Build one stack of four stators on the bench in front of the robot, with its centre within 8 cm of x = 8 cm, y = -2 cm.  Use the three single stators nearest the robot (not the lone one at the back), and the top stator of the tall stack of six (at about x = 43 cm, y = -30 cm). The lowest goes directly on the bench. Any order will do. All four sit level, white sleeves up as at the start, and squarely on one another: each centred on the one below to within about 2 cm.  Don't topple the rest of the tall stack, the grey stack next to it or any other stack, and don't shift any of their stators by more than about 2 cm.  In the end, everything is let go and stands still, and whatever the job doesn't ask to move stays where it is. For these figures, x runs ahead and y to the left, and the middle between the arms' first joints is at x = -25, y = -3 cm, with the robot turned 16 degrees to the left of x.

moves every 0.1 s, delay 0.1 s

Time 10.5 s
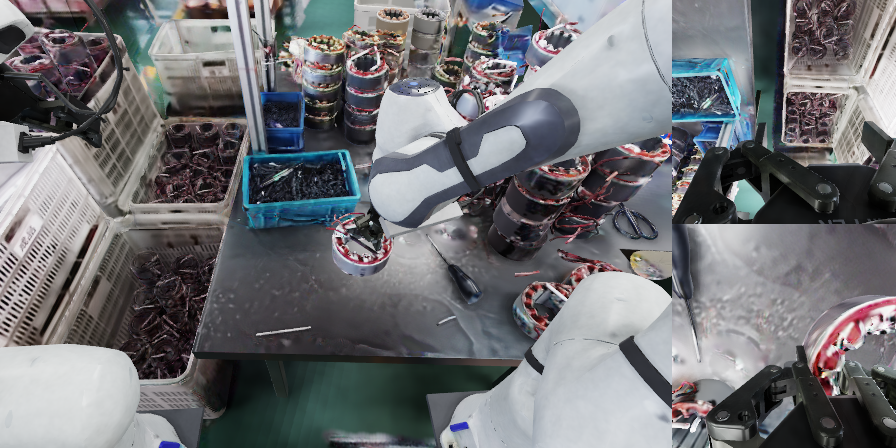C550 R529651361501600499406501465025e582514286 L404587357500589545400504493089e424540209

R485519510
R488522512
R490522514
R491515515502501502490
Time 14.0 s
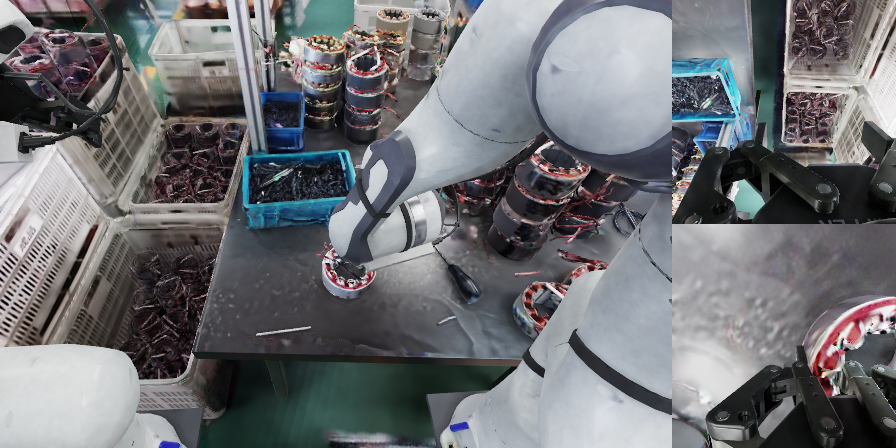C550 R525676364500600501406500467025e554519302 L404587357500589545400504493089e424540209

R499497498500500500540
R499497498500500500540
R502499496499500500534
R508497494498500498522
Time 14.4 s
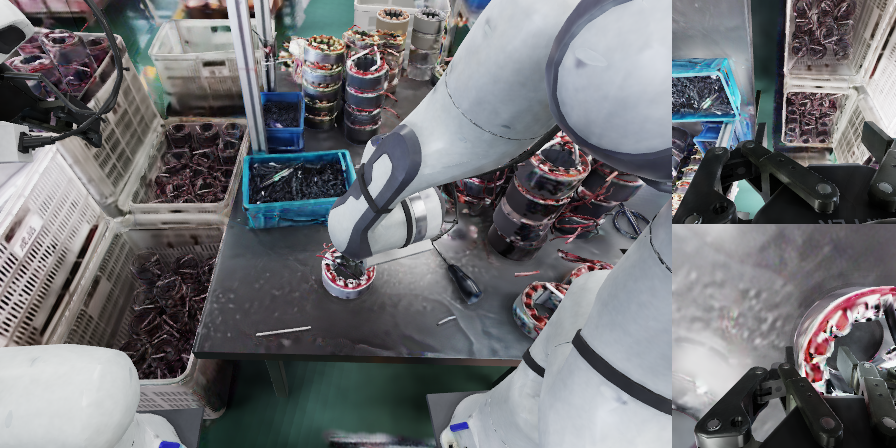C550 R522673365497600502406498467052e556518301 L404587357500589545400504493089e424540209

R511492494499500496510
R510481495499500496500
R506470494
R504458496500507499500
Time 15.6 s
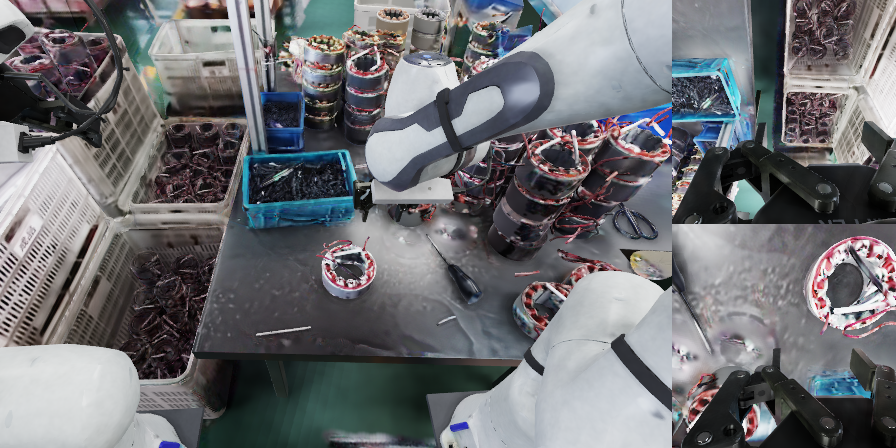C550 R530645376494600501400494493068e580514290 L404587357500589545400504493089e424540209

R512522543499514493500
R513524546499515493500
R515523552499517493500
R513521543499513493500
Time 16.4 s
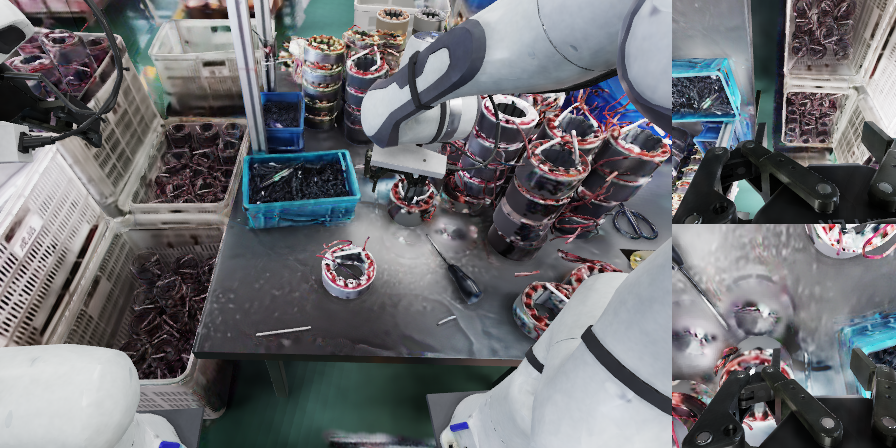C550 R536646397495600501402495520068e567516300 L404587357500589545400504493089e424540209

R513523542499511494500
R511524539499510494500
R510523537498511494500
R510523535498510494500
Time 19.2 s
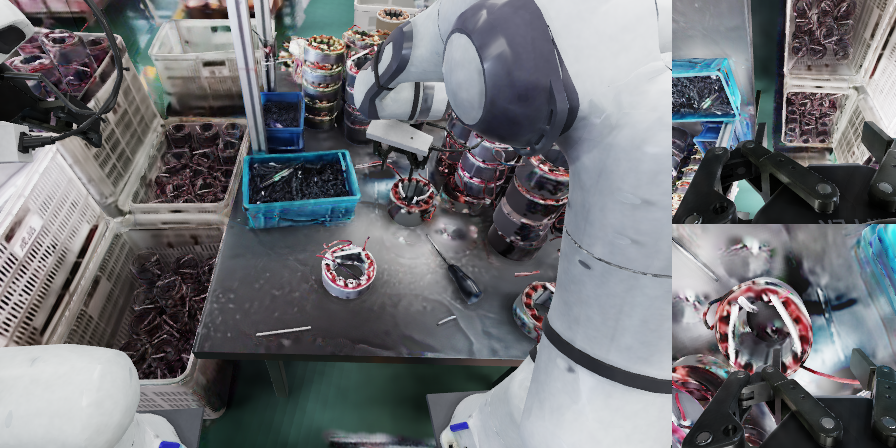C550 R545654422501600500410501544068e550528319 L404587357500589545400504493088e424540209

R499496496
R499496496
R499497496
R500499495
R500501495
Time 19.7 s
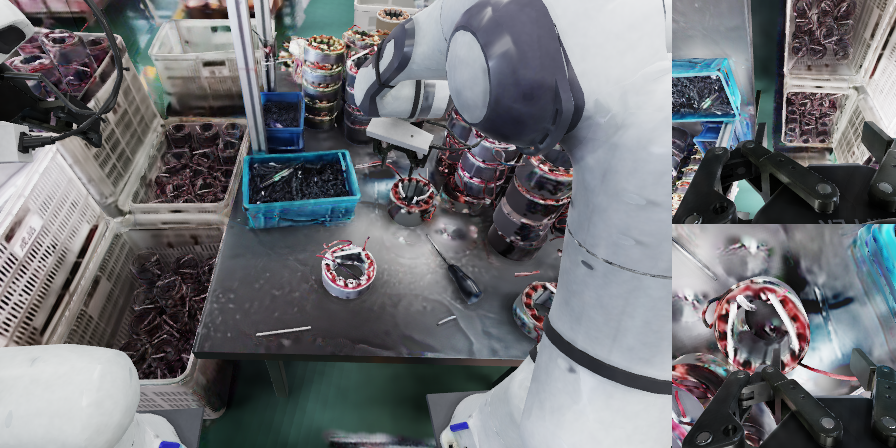C550 R544652422500600501410500544068e550527318 L404587357500589545400504493088e424540209

R501502495
R500501497
hold
hold
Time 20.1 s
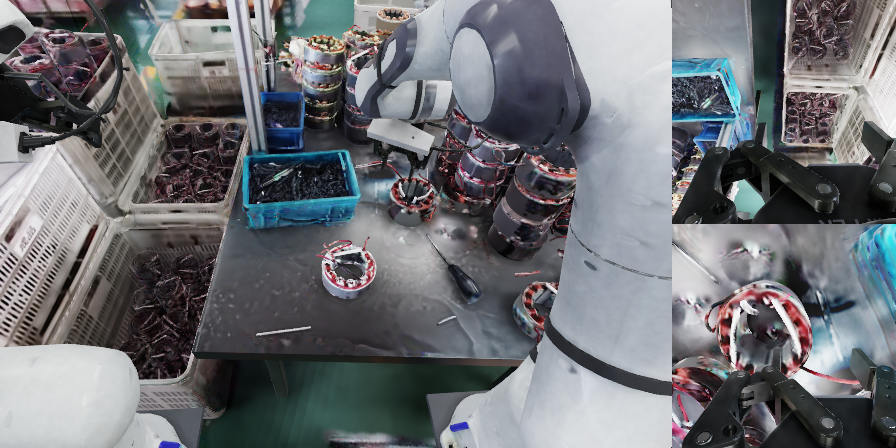C550 R544653421500600500410500544068e551527318 L404587357500589545400504493088e424540209

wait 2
R501506499
R502513498
R502523497
R503531498
R503537501
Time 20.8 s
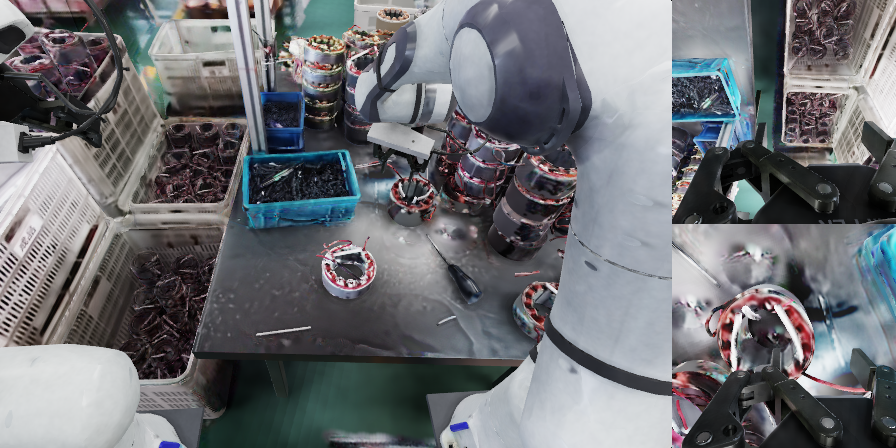C550 R544655419500600500410500543068e551527318 L404587357500589545400504493088e424540209

R504541505
R505542508
R505541509
R504537509
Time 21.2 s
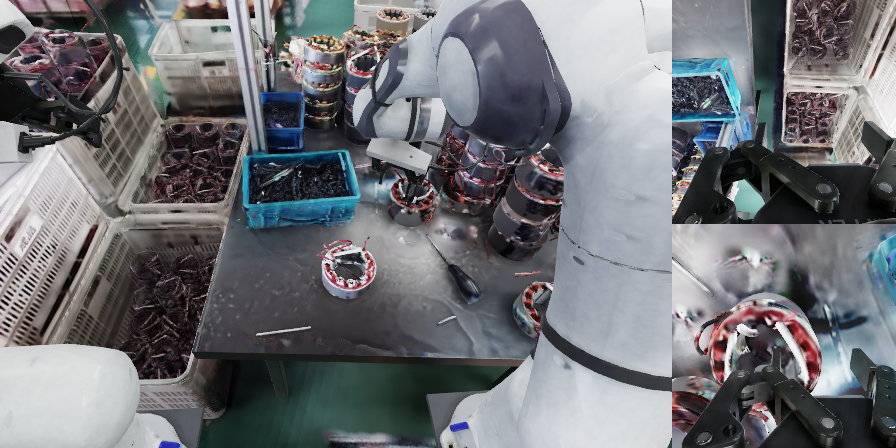C550 R544663417499600500410499543068e549530321 L404587357500589545400504493088e424540209

R504533510
R503528510
R503524511
R503520511500501499492
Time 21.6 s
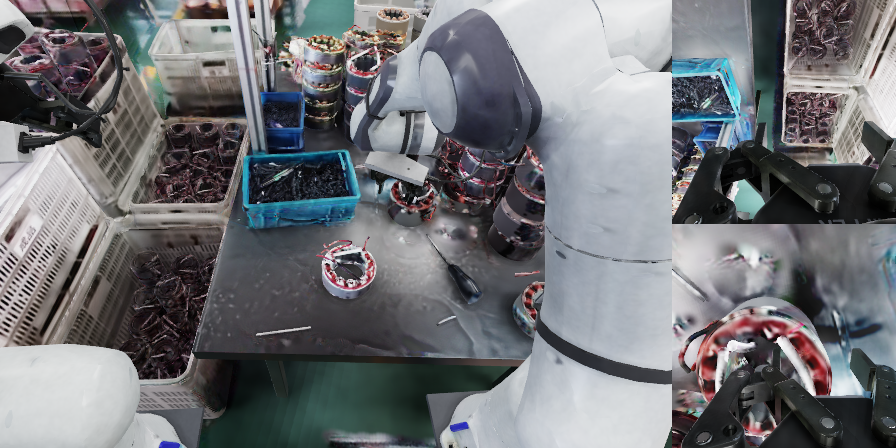C550 R544671417500600500410500543068e546533324 L404587357500589545400504493088e424540209

R503517512500501499492
R502514512501501499482
R502512513501501500489
R502511512501501500480
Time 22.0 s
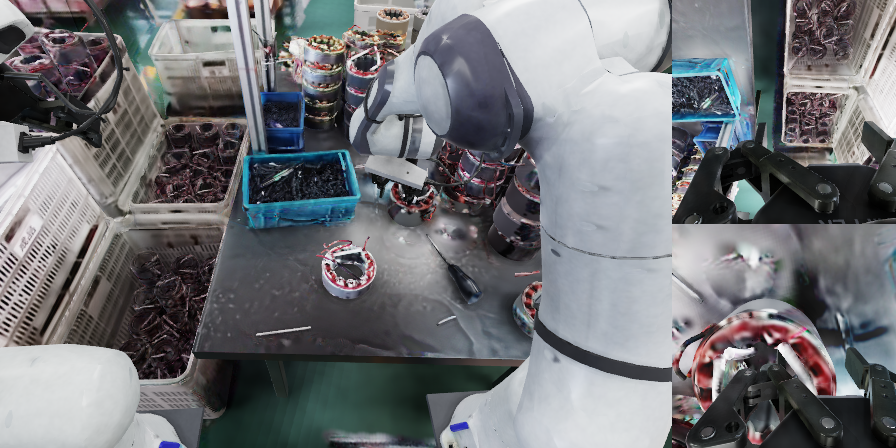C550 R544673417500600500410500543055e546534325 L404587357500589545400504493088e424540209

R503511512500501500489
R503510512500501499480
R503509510500501499489
R501505507500500499478
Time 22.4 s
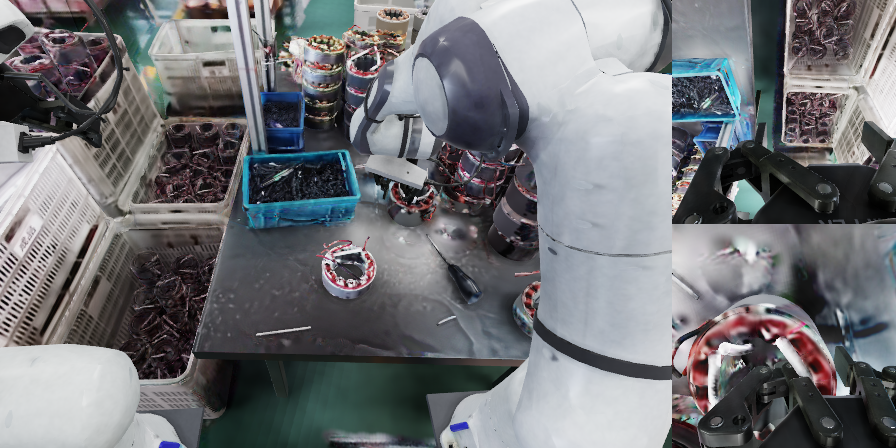C550 R545674418500600500410500544035e546535326 L404587357500589545400504493088e424540209

R500501504500500499487
R500496501500500500470
R501494500500500500475
R500487500500500500475
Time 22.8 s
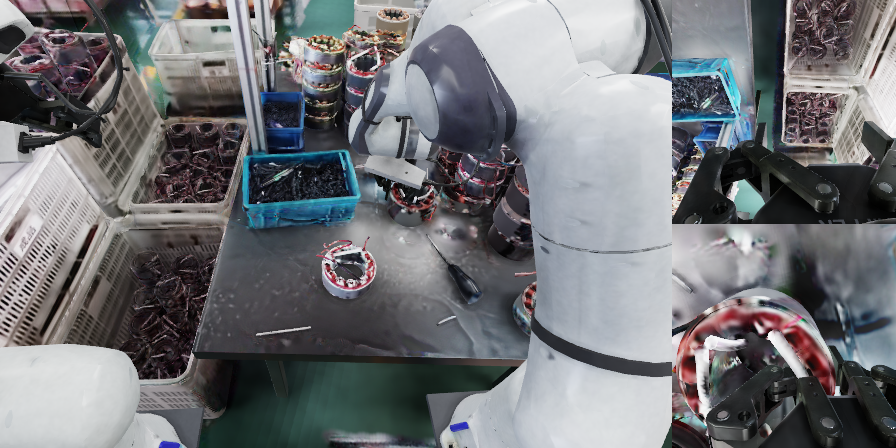C550 R545675420500600501410500544025e545536327 L404587357500589545400504493088e424540209

R501481500500500500475
R500466500500498500490
R500451500500495500490
R500427499500492500490
R499429499500493501490
R498413497501491502490
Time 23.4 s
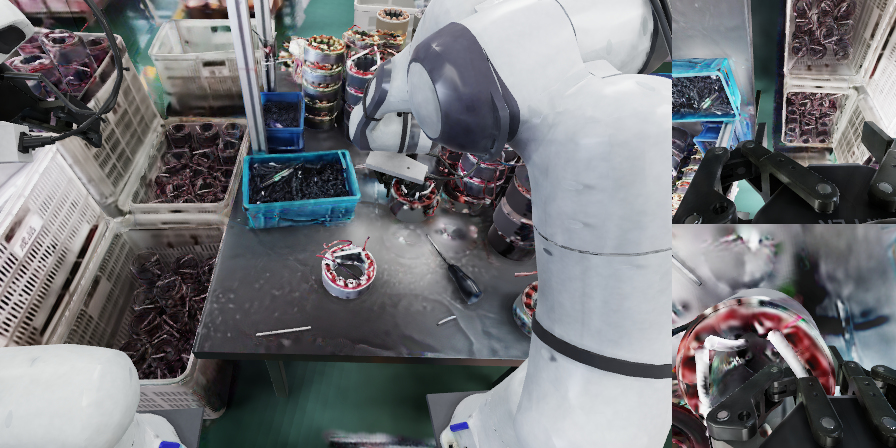C550 R545670420502600500408502540025e545535326 L404587357500589545400504493088e424540209

R498429495501494502490
R494423485501492501490
R488418476500490501490
R489432476500492501490
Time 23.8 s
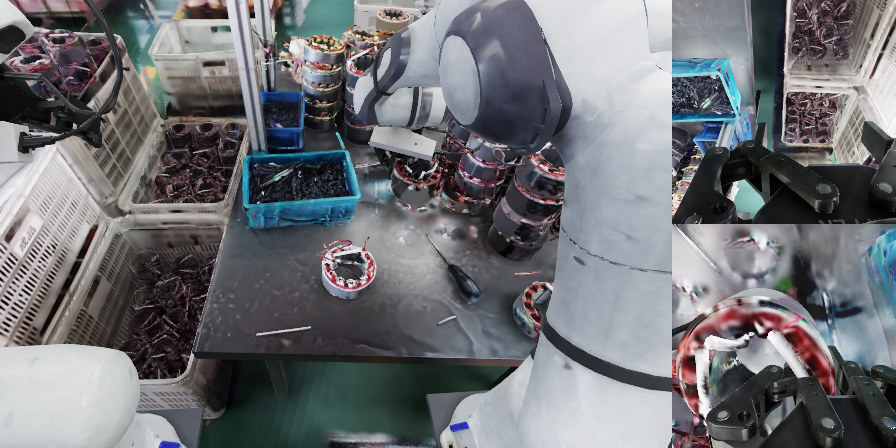C550 R544655421501600500406501533025e550528319 L404587357500589545400504493088e424540209

R483442467501493502490
R481453460501494501490
R479460453500494500490
R482465459500496501490
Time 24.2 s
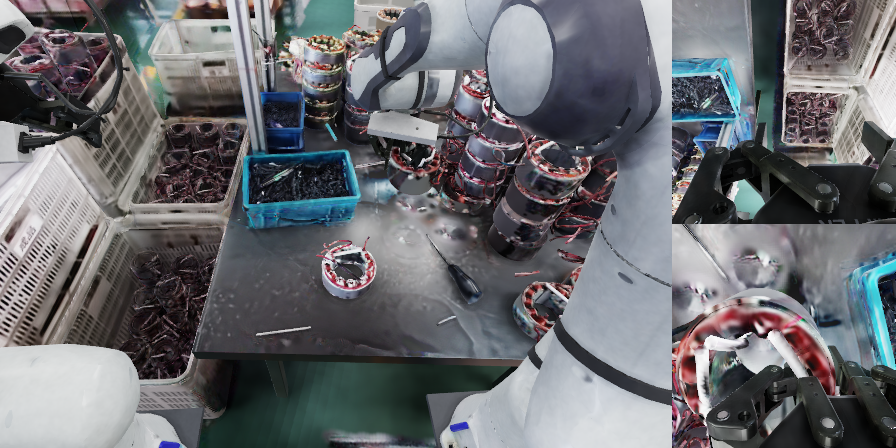C550 R539644415501600500403501524025e555522311 L404587357500589545400504493088e424540209

R480469458501496502490
R480471458501495502490
R478473455502494501490
R480474462502495502490
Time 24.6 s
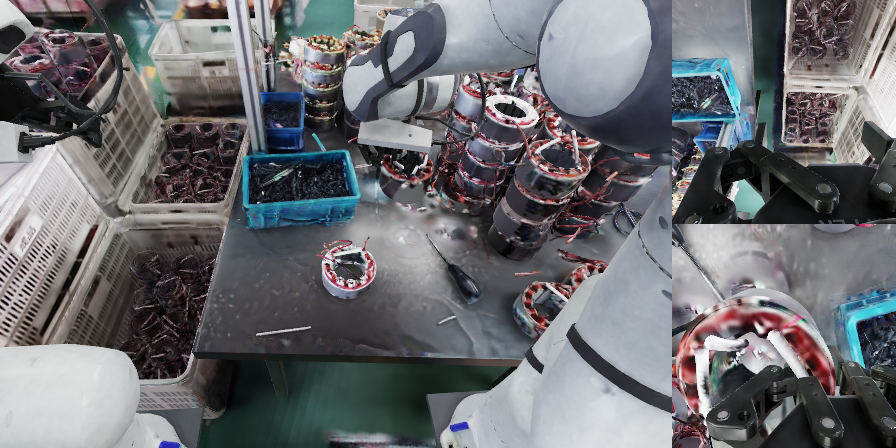C550 R533642404502600498402502518025e560519305 L404587357500589545400504493088e424540209

R477475461503495502490
R475475460503495503490
R473475458503494502490
R478475464503495503490
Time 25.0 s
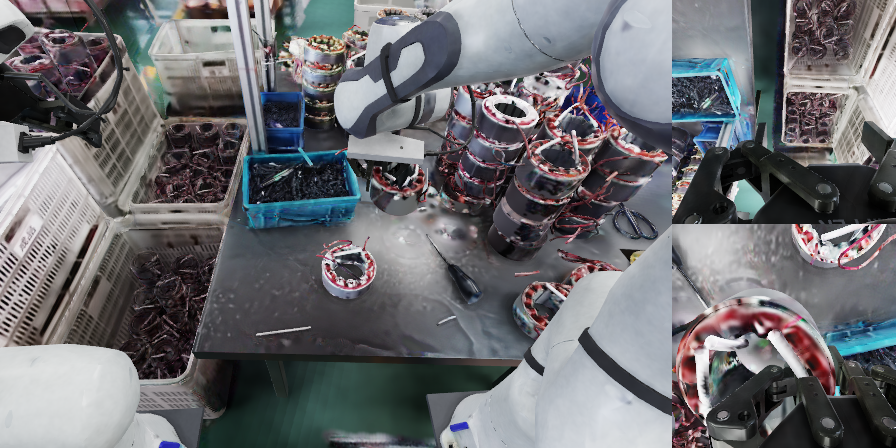C550 R526642394502600498401503511025e564517300 L404587357500589545400504493088e424540209

R477475463503495503490
R477476462503495503490
R474476458503494502490
R478476464504495502490
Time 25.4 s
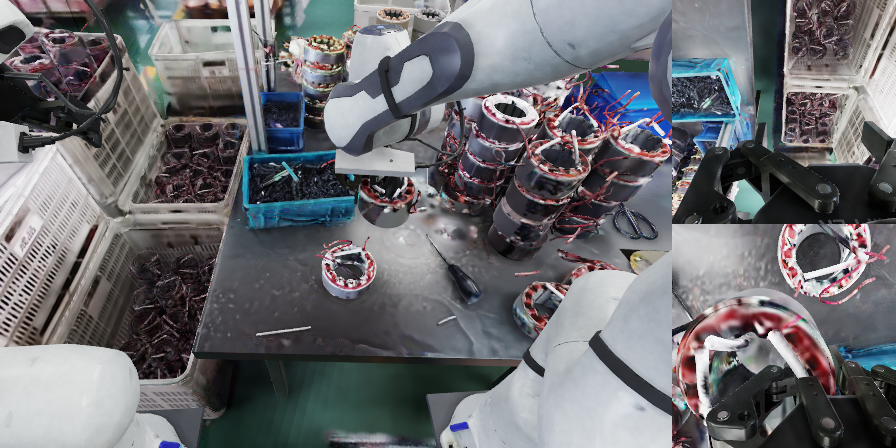C550 R518642383502600497400502504025e568515295 L404587357500589545400504493088e424540209

R477476463504495502490
R476476462504494503490
R475476459503494503490
R479476465503495503490
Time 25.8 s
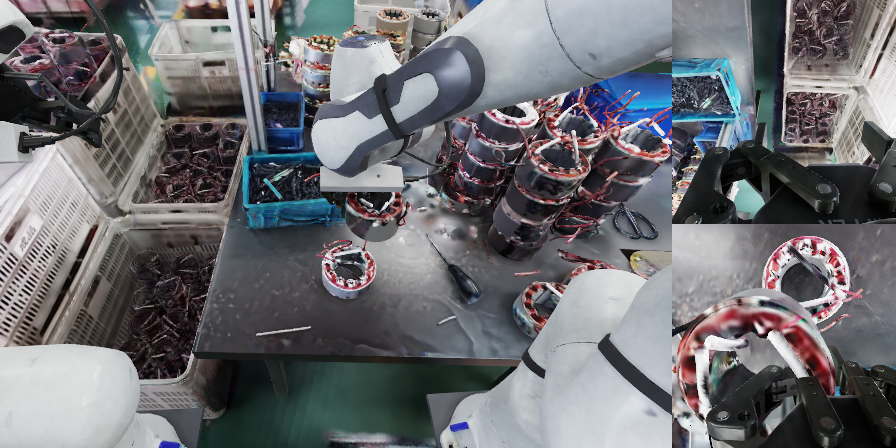C550 R512642374502600497400502498025e570514293 L404587357500589545400504493088e424540209

R479482465503495502490
R479489465504495502490
R481492468504496502490
R486504474504497502490
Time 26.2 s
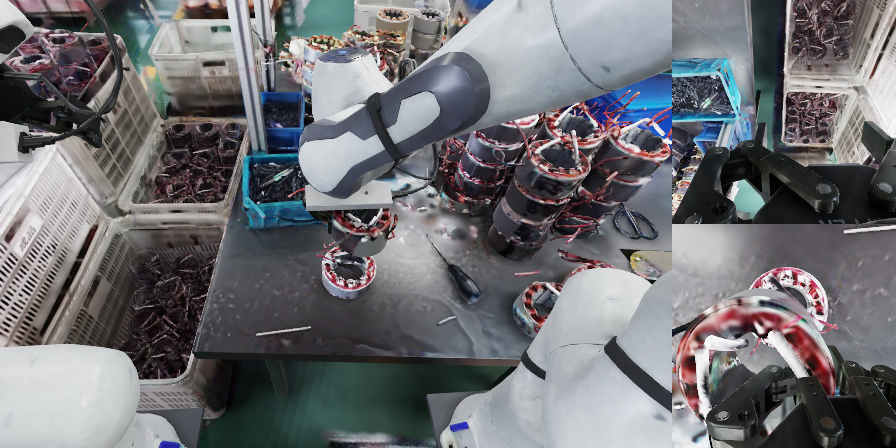C550 R505643364502600497400502492025e571514291 L404587357500589545400504493088e424540209

R491511482504499502490
R496509491503500502490
R497509496
R496508499
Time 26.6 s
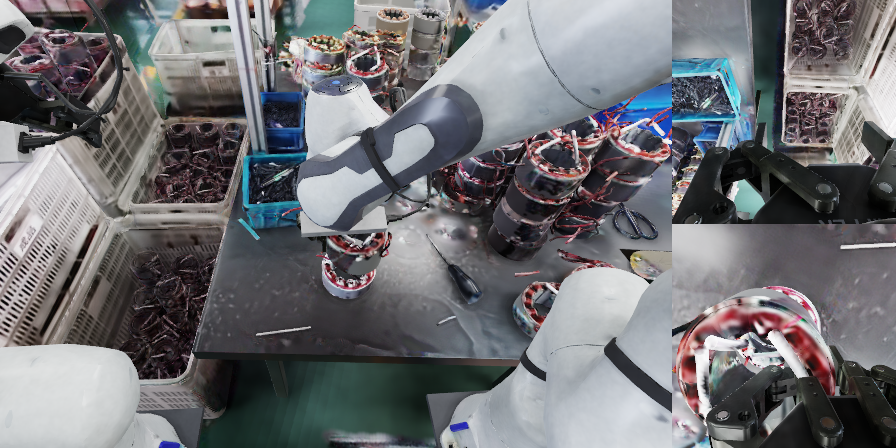C550 R503649358501600499401501489025e569514291 L404587357500589545400504493088e424540209

R494507501
R493506500
R493500499
R492497499
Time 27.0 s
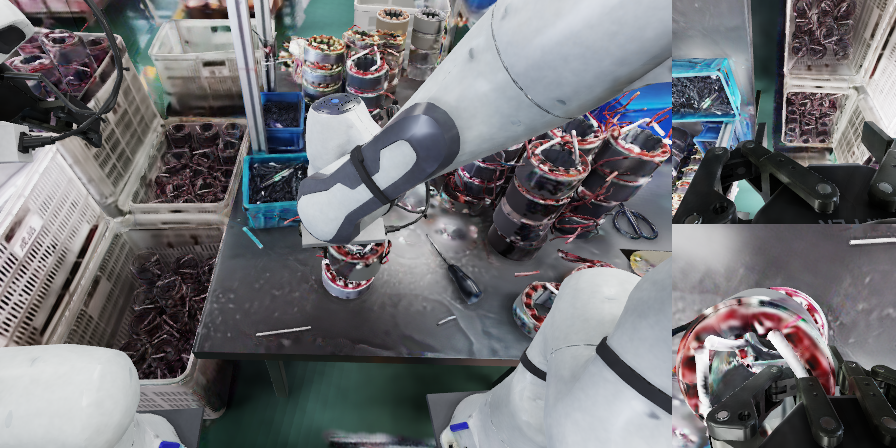C550 R504656359502600500400502491025e564515293 L404587357500589545400504493088e424540209

R492495498
R492494498
R493494498
R493494498
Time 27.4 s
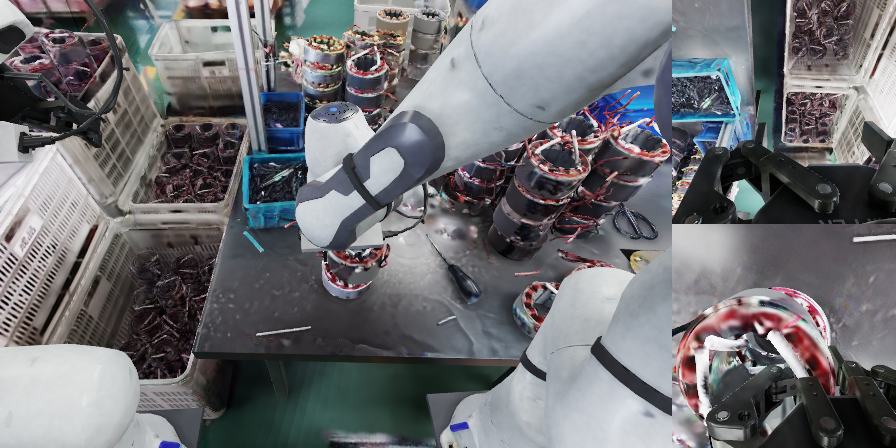C550 R504658359502600500400502491025e562516294 L404587357500589545400504493088e424540209

R493495498
R493495498
R494498497
R495498497
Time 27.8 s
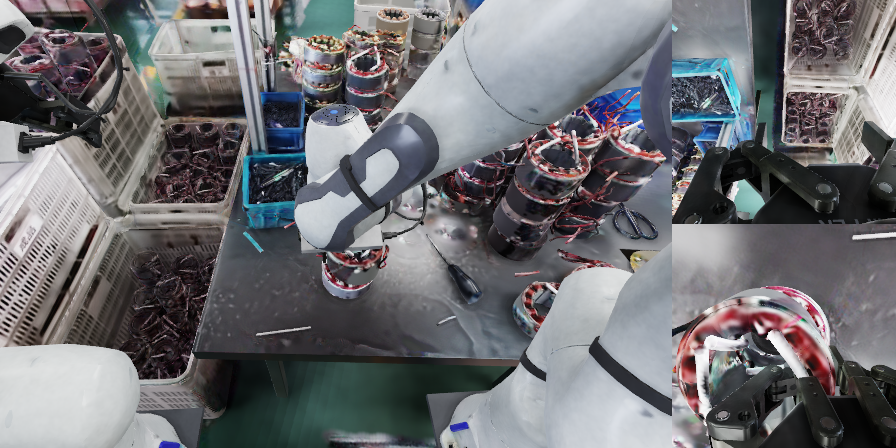C550 R503659359501600500400501491025e561516295 L404587357500589545400504493088e424540209

R495497496
R496497496
R496497496
R496497496
R496497496
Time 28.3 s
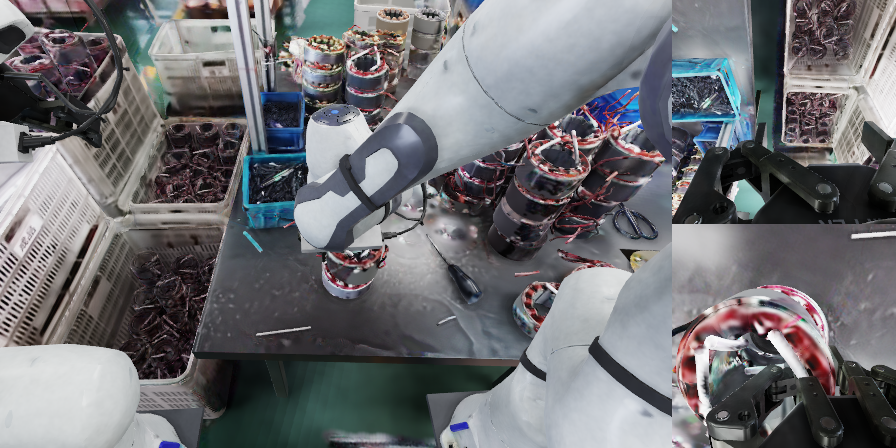C550 R503659360501600500400501491025e561516295 L404587357500589545400504493088e424540209

R496497496
R497497496
R498497496
R499497497
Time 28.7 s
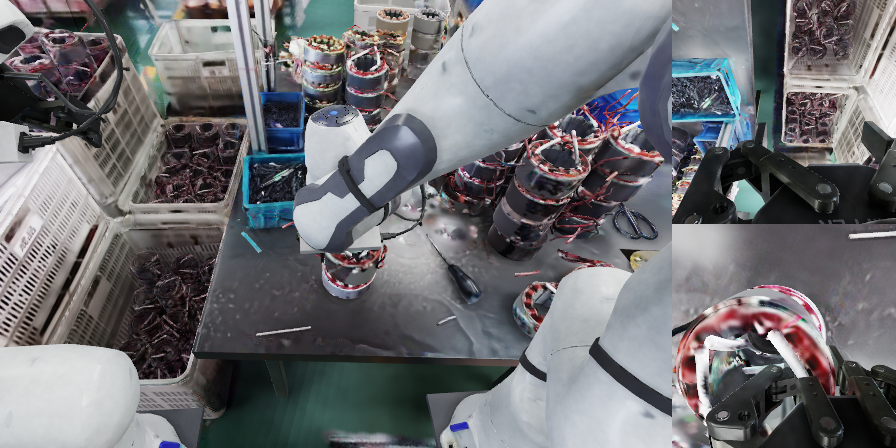C550 R502659359500600500400500490025e561516295 L404587357500589545400504493088e424540209

R499497497
R499497497500500500540
R499497497500500500540
R500497497500500500540
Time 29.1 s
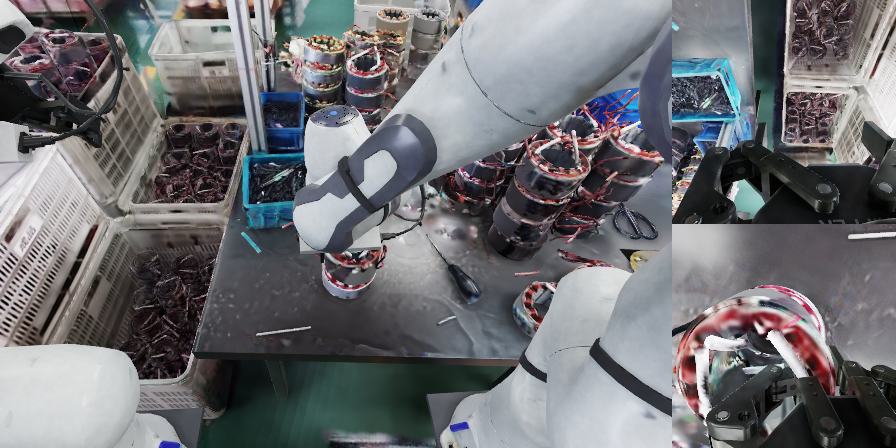C550 R502659359500600501400500490029e561516294 L404587357500589545400504493088e424540209

R501497498500501500535
R504489499500501500522
R505480499499501499510
R506468498
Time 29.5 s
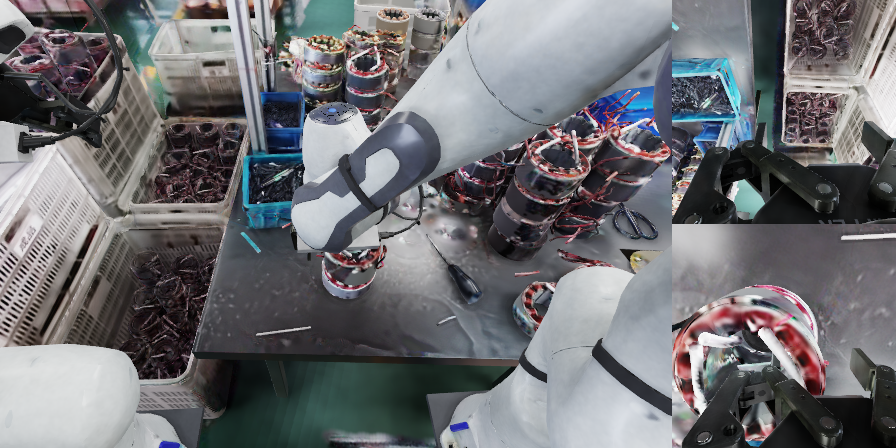C550 R500657359499600501401499490068e563515293 L404587357500589545400504493088e424540209

R507458499
R514447501
R521439502
R535448503
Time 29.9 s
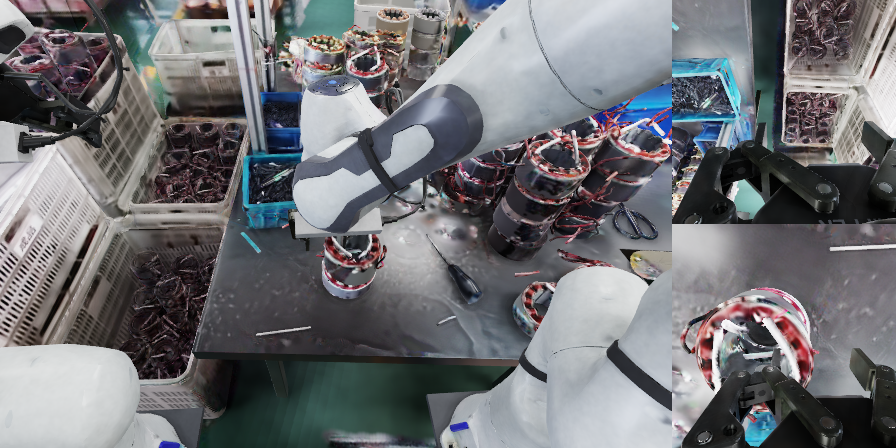C550 R500646358499600499401499489068e572514290 L404587357500589545400504493088e424540209

R545459504
R552470503502500498500
R542485501
R544492499
